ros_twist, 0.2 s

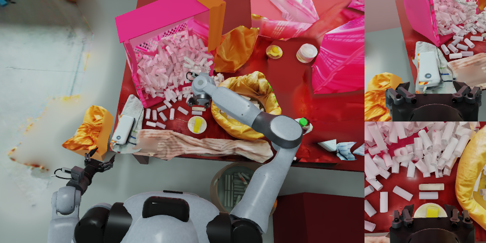R 566 -75 121, 13 0 -99, 0 -100 0, 65. L 293 341 145, 78 -20 -60, -26 -97 -2, 90. Camera 59 -27 1273, 34 2 -94, 8 -100 1

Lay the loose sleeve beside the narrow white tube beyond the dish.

right_twist: {linear: {x: 0.000, y: -0.003, z: -0.003}, angular: {x: 0.00, y: 0.00, z: 0.00}}
right_gripper: {position: 0.066}
left_twist: {linear: {x: 0.000, y: 0.000, z: 0.000}, angular: {x: 0.00, y: 0.00, z: 0.00}}
left_gripper: {position: 0.090}
